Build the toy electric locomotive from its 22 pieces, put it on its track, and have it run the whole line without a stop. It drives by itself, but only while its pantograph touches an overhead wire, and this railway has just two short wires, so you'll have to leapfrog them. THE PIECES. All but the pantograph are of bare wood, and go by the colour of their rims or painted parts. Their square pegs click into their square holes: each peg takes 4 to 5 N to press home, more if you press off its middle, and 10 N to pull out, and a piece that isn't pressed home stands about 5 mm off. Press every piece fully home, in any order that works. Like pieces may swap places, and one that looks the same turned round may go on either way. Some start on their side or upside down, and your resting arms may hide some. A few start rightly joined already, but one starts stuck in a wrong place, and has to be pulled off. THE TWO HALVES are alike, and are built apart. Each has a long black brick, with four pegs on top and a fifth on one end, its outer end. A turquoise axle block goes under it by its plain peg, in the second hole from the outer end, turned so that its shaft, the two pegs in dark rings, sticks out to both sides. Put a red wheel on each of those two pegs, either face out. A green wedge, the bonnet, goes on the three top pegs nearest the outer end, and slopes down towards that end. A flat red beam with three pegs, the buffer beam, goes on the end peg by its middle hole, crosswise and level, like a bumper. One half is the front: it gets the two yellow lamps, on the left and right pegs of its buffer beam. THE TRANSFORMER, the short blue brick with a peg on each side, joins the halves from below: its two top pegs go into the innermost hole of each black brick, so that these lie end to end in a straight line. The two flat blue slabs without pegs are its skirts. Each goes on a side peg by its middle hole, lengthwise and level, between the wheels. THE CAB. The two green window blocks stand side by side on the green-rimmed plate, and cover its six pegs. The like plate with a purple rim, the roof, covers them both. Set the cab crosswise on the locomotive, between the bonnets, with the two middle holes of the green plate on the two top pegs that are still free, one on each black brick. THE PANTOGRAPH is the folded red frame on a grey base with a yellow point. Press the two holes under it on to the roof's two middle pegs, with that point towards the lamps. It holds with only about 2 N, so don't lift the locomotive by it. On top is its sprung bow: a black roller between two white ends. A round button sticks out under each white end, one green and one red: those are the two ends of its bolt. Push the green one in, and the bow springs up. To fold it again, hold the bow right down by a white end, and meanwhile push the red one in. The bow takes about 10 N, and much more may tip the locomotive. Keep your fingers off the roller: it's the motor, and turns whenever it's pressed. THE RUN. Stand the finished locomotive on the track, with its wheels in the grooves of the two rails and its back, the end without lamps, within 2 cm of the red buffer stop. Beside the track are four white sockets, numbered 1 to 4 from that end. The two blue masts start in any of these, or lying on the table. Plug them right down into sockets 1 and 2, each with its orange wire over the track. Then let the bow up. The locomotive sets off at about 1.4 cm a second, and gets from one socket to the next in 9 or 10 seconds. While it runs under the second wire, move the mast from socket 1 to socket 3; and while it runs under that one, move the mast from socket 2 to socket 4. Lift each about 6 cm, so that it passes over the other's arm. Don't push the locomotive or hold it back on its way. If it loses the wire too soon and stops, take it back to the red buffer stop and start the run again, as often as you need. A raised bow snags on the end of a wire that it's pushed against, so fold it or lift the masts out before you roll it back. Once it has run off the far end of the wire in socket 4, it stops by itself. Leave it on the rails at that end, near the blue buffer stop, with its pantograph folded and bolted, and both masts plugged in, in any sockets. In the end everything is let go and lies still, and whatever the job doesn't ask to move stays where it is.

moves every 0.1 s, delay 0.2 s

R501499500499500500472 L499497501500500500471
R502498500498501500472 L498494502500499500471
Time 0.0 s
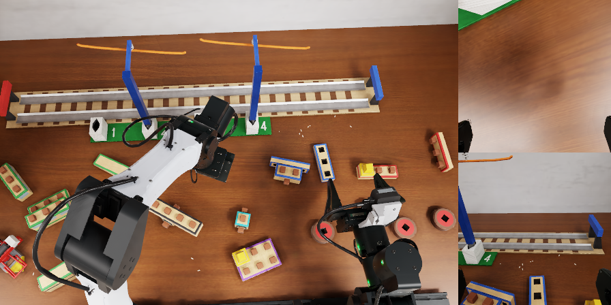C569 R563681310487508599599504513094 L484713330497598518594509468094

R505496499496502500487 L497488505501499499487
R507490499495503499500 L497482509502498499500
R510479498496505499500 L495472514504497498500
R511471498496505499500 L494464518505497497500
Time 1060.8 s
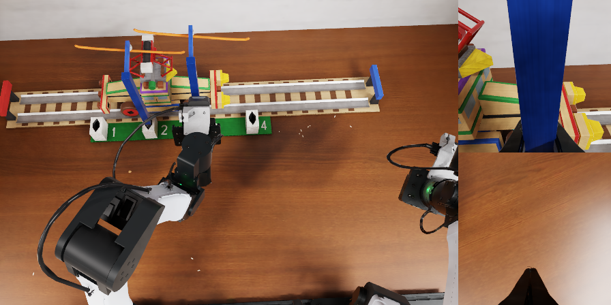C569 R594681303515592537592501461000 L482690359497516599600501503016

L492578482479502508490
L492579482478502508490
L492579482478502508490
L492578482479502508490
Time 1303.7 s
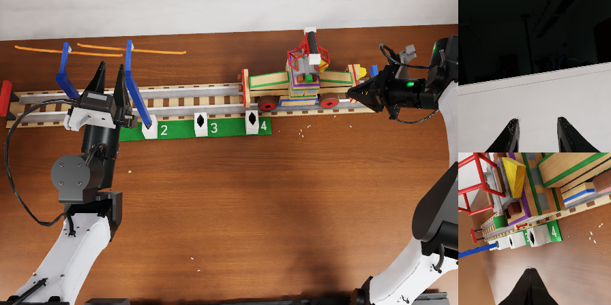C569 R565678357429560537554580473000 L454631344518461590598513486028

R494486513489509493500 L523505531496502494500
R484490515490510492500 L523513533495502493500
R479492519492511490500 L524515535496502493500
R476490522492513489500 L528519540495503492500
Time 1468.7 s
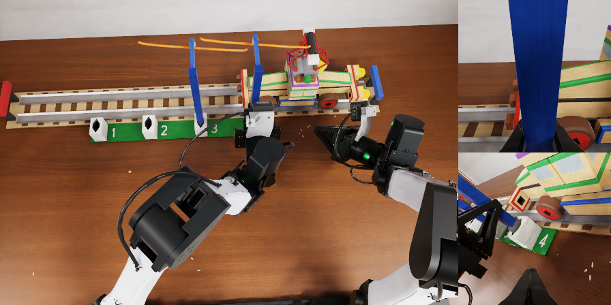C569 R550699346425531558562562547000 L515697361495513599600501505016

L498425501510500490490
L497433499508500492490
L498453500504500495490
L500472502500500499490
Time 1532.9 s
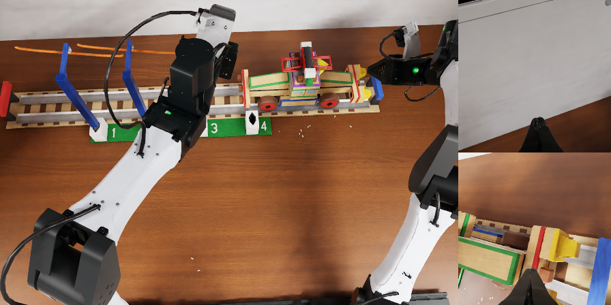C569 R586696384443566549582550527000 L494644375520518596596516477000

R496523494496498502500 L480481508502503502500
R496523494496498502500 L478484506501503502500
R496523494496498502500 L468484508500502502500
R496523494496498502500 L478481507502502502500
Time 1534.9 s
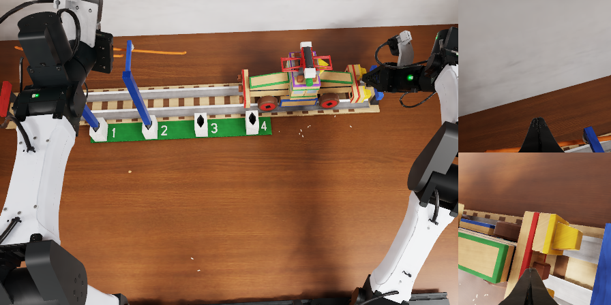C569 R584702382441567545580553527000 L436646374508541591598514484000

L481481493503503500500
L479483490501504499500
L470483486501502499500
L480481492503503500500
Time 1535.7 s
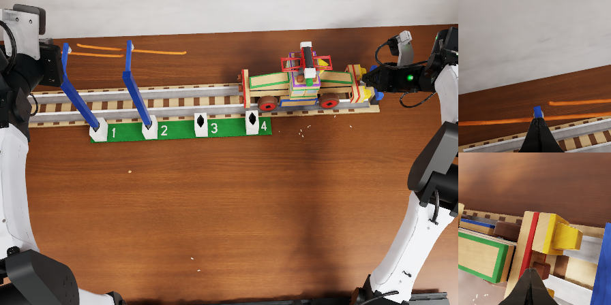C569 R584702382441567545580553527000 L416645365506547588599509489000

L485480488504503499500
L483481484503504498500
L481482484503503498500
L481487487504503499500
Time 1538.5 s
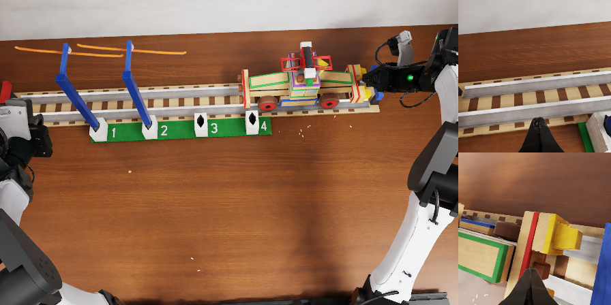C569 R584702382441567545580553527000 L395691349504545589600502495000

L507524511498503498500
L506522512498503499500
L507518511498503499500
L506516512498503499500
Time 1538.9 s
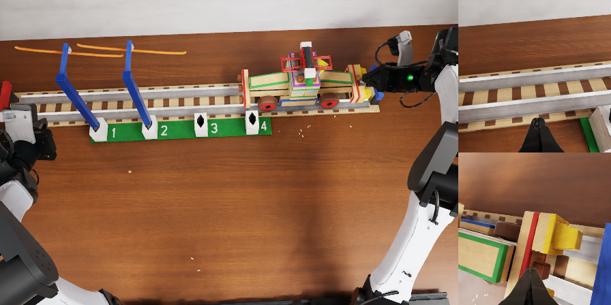C569 R584702382441567545580553527000 L395696350504545589600501495000

L505513513
L504512516
L503509516
L502506515
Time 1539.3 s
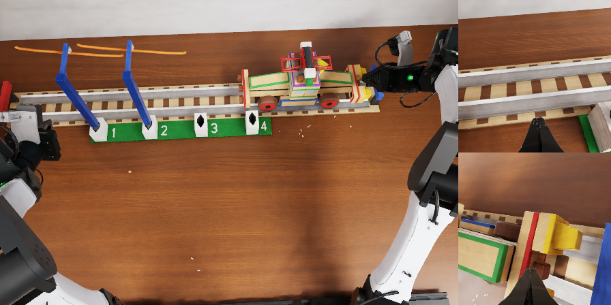C569 R584702382441567545580553527000 L396699350505547588600500494000

L502505513
L502505512
L502505511
L503505511
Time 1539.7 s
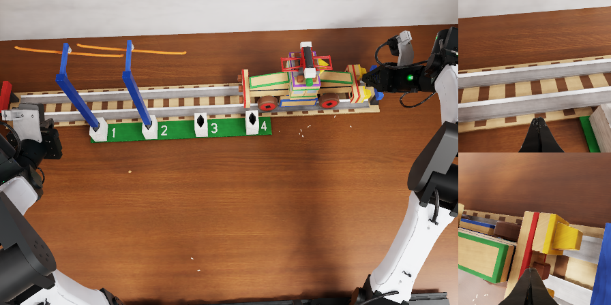C569 R584702382441567545580553527000 L396700352505547588600501494000

L503505511
L503505511
L503505511
L503505511
L502504508
L501502505
L500500503
L500499502
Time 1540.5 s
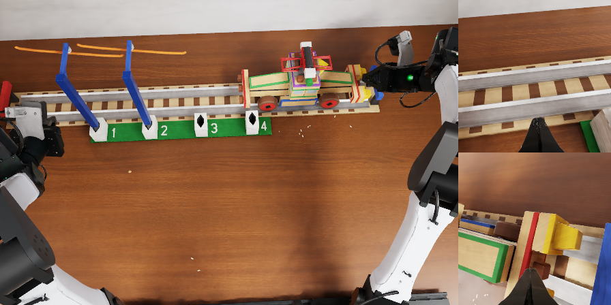C569 R584702382441567545580553527000 L396701354506547588600500493000

hold
hold
hold
hold
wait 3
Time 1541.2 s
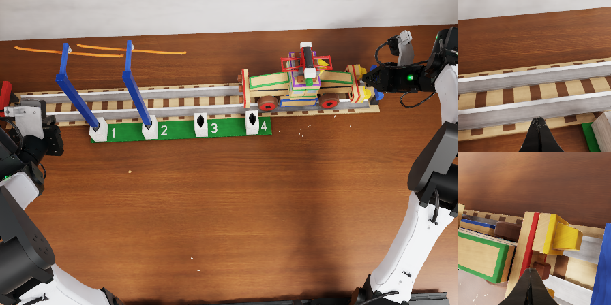C569 R584702382441567545580553527000 L396701354506547588600501493000

hold
hold
hold
R501504500
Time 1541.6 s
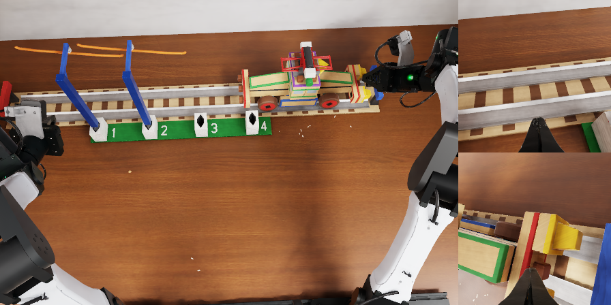C569 R584702382441567545580553527000 L396701354506547588600500493000

R502508500
R502511500
R501512499
R500512499
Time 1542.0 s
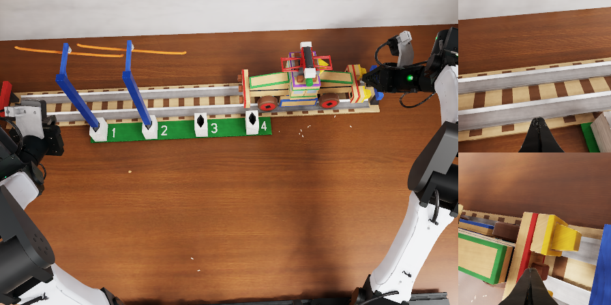C569 R585703382441567546581553527000 L396701354507547588600500492000

R499511499
R499509499
R499508499
R496507499
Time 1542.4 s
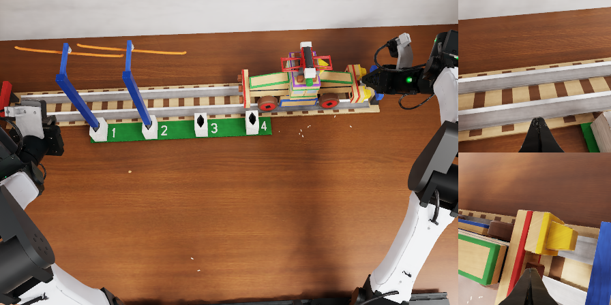C569 R585704382441566546581552527000 L396701354507547588600500492000

R494506499
R490506499
R488503499
R484502498
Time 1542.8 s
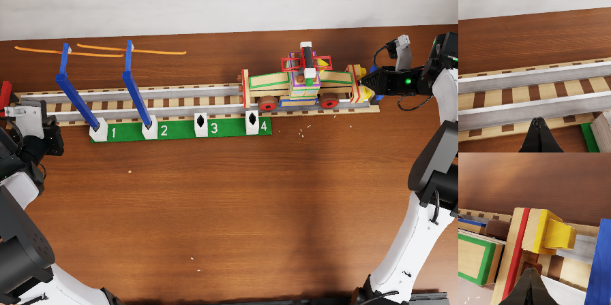C569 R585705382441566546581552527000 L396701354507547588600500492000

R480502498
R472502498
R468504498497499500500
R466505497496499500500
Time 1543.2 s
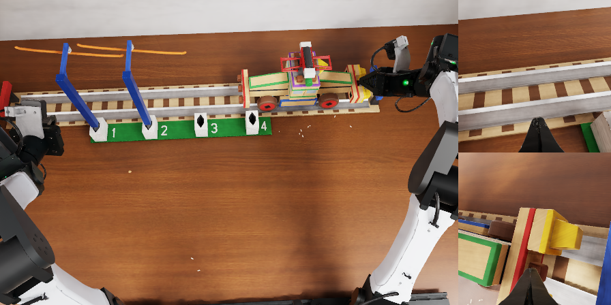C569 R583705382441565548581552527000 L396701354507547588600500492000

R463505498497500500500
R464504498
R465504497496501500500
R466504497496500500500
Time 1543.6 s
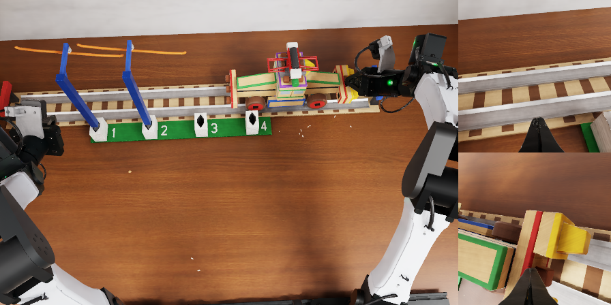C569 R573705382441565547580552529000 L396701354507547588600500492000

R467504497497500501500
R467504497498499501500
R467505497498499501500
R466506497499499501500
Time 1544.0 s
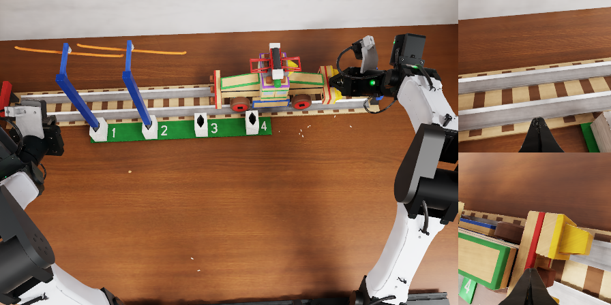C569 R563704381440565547579553529000 L396701354507547588600500492000

R465507497498499501500
R465507496498499501500
R466508496498499501500
R466508496497499501500
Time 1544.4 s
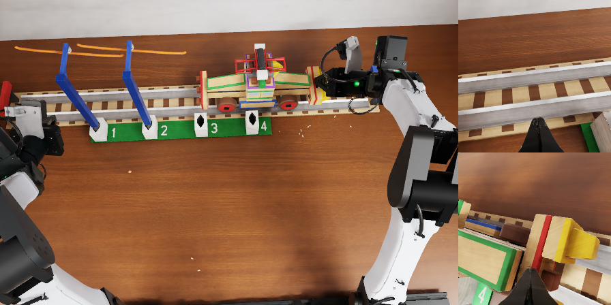C569 R553704381437562547578554533000 L396701354507547588600500492000

R467509496497499501500
R467509496498499501500
R466509495
R467509495497499501500
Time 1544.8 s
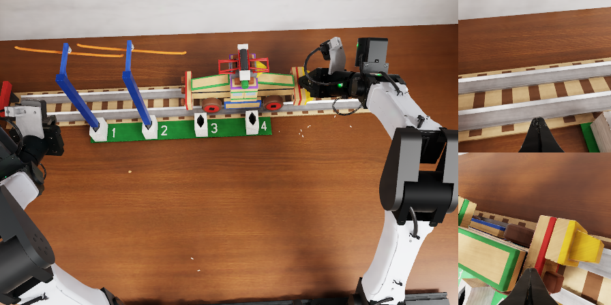C569 R543703381434559546575556536000 L396701354507547588600500492000

R467509496
R467510496498499501500
R467510496
R468511496497500501500
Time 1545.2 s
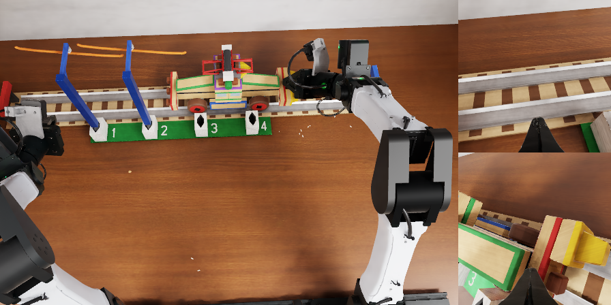C569 R533703380432557545573557538000 L396701354507547588600500492000

R467511496497500501500
R466511496498499501500
R466512496497499501500
R467514496497499501500
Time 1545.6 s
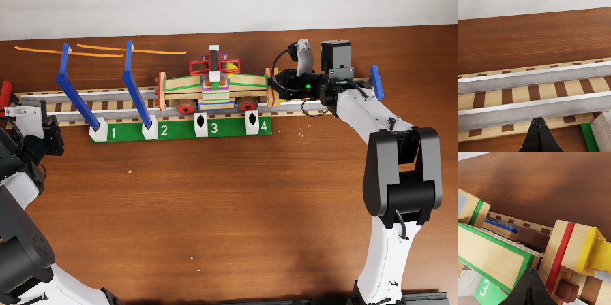C569 R524703380430555545571558541000 L396701354507547588600500492000

R467516496497499501500
R467518496497499501500
R468522496496500500500
R468525497495500499500
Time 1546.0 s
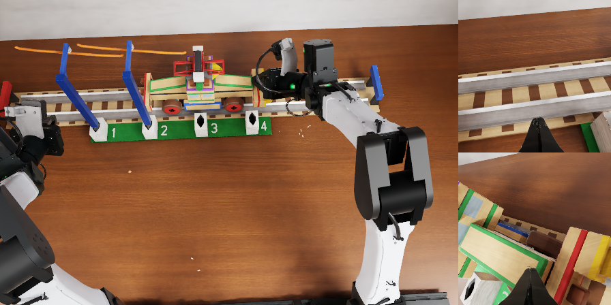C569 R514700380426551545567559545000 L396701354507547588600500492000

R469528497494500499500
R469529500495501499500
R467529501495500500500
R465528501495500499500
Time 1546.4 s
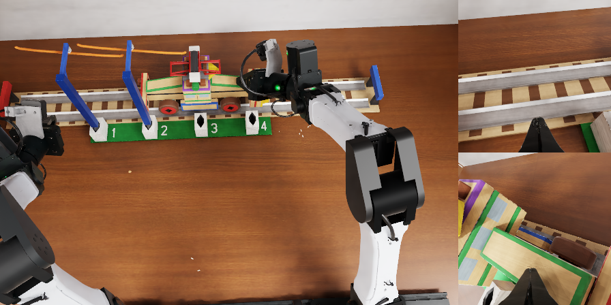C569 R505698378424548544565560547000 L396701354507547588600500492000

R465529501496500499500
R466529501496501499500
R466529501496501498500
R466529501495502498500
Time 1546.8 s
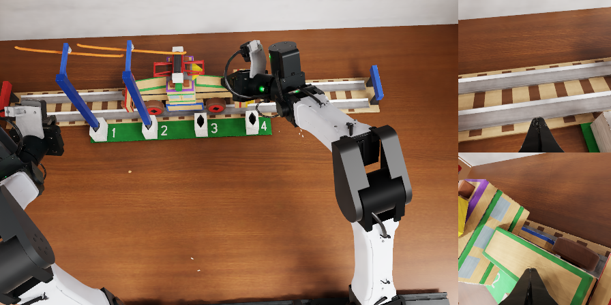C569 R495699378421545542562561549000 L396701354507547588600500492000

R465529501495502497500
R465529501495502497500
R466529502495502497500
R466529502495503496500
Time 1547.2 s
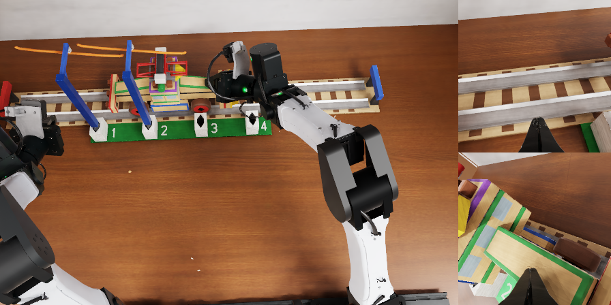C569 R485698377420544541560562550000 L396701354507547588600500492000

R467529502495503496500
R469529501496503496500
R472529502496503496500
R480529502496503496500
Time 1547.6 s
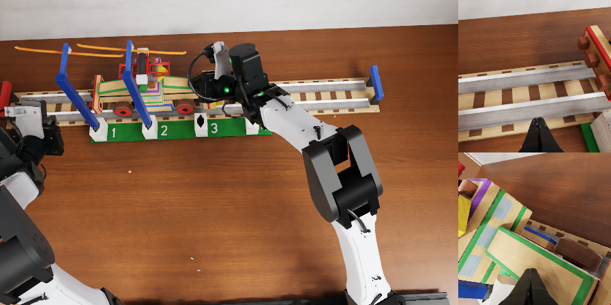C569 R475699377420544540560562550000 L396701354507547588600500492000

R482529502496503496500
R484529503496503496500
R484529502496503496500
R484529501496503496500
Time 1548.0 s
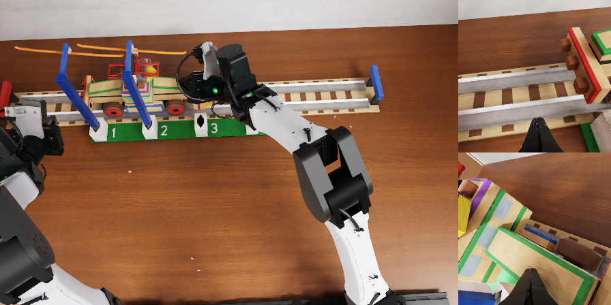C569 R469698377420544540560563550000 L396701354507547588600500492000

R485530501496503496500
R487530502496502496500
R487530501496502496500
R487530501497502496500
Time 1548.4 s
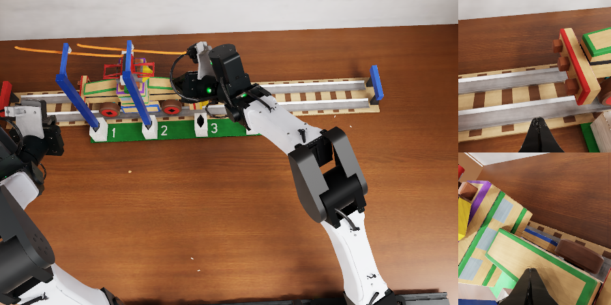C569 R466698377420544541560563549000 L396701354507547588600500492000

R488530501497502496500
R489530500496502496500
R491529500496502496500
R493529500496502496500
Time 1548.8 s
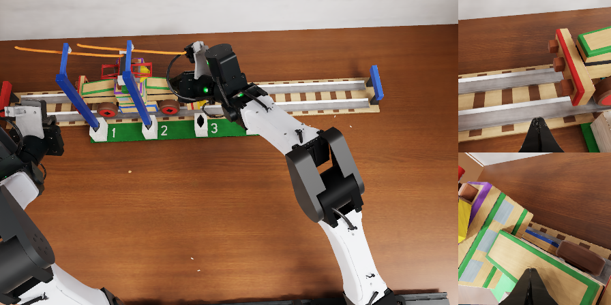C569 R465698377420544541560563549000 L396701354507547588600500492000

R494529501497502496500
R494529501497502496500
R494529501497502496500
R494529501497502496500
R494529501497502496500
R495529500496502496500
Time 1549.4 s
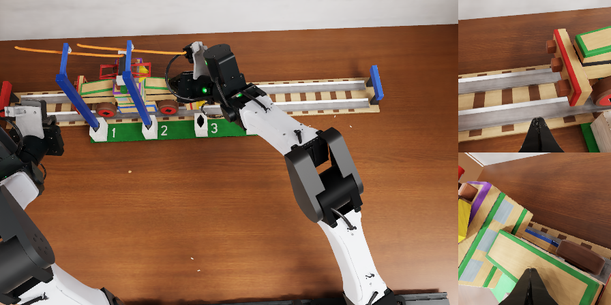C569 R464698377420544541560563549000 L396701354507547588600500492000

R498529499496502496500
R503528499496502496500
R505528499495502496500
R505528499495502496500
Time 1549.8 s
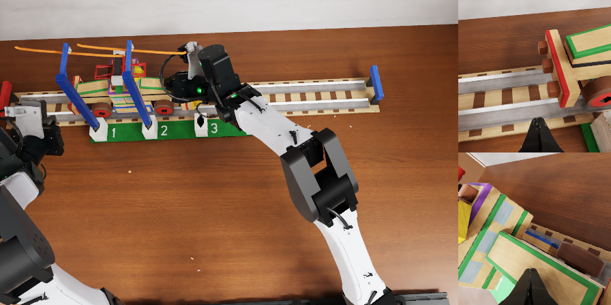C569 R461698377420544541560563550000 L396701354507547588600500492000

R505528500495502496500
R505528499496502496500
R505528499496502496500
R505528499495502496500
R505528499496502496500
R500500500500500500500
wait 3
L504500501500503500500
L508500502500505500500
L515498504500511500500
L520497505500516500500
L523496506502519501500
L525494506503520501500
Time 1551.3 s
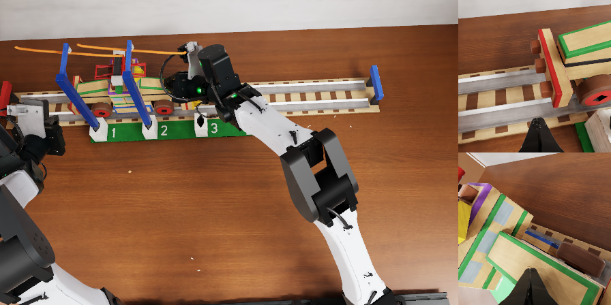C569 R461698377420544541560563550000 L398701355512548587599499487000

L525497507502519501500
L522498509502518501500
L517500510503513501500
L513501508503508501500
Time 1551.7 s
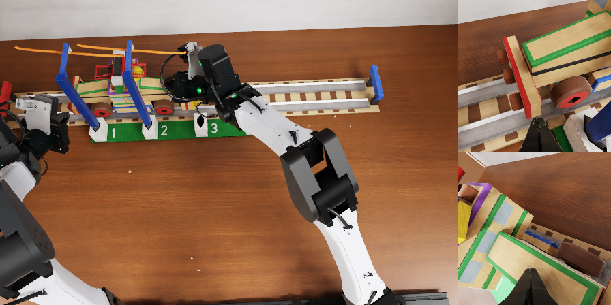C569 R461698377420544541560563550000 L404701357527548583595498470000

L510503508502504500500
L508502509501503500500
L506504510
L505505511
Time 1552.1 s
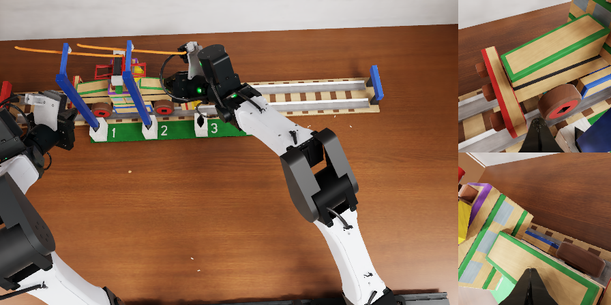C569 R461698377420544541560563550000 L408702360533547582593500463000

L504506511
L504506511
L502505509
L499504508
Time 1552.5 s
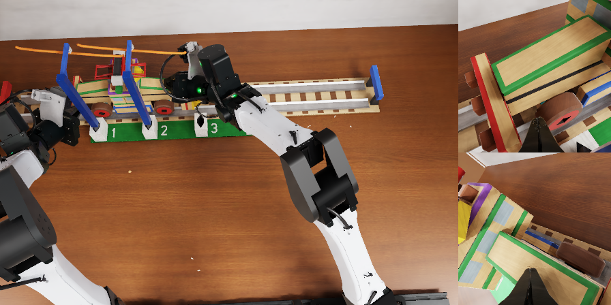C569 R461698377420544541560563550000 L410704363535547581592500461000

L496502505500498499500
L494501503500497499500
L491500501500496499500
L488500501500494499500
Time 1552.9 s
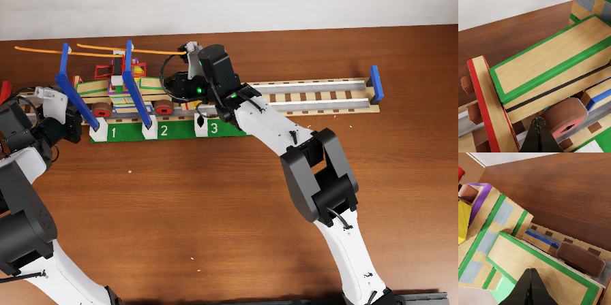C569 R461698377420544541560563550000 L410705365534547581592501461000

L484501500499493499500
L479502499499491499500
L472502499499488500500
L465502498499486500500
